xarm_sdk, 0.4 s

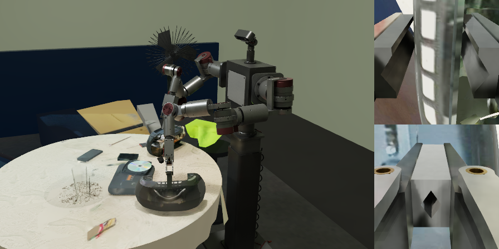R 412 -185 148, 34 19 -92, 51 -86 1, 0. L 571 458 122, 17 56 -81, -26 -77 -58, 27. Camera 930 1682 870, -32 -88 -34, -94 34 0
right.set_servo_cartesian([411.7, -184.6, 148.1, 179.6, -22.8, 30.8])
right.set_gripper_position(0)
left.set_servo_cartesian([571.0, 458.1, 121.8, -144.3, 0.4, -18.0])
left.set_gripper_position(282)

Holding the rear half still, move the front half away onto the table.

right.set_servo_cartesian([411.5, -184.8, 148.1, 179.6, -22.9, 30.8])
left.set_servo_cartesian([570.6, 458.9, 118.1, -144.2, 0.5, -18.0])
left.set_gripper_position(0)
